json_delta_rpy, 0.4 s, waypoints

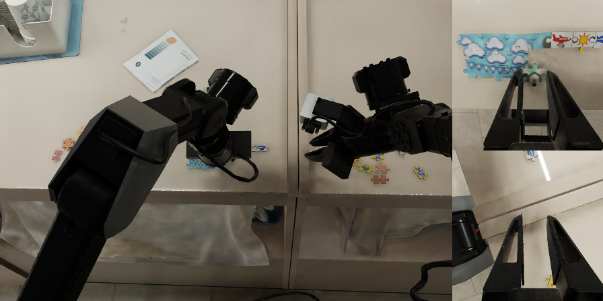R 420 -59 55, 20 61 -77, 95 -31 0, 19. L 413 95 28, 20 0 -98, 4 -100 1, 19. Camera 18 -7 862, 44 11 -89, 7 -99 -8

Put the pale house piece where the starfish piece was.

{"right": {"rotation": {"roll": 0.0, "pitch": 0.1, "yaw": 0.0}, "grip": 0.22}, "left": {"position": {"x": -1.1, "y": -1.1, "z": -2.7}, "rotation": {"roll": 0.5, "pitch": 0.0, "yaw": -0.1}, "grip": 0.16}}
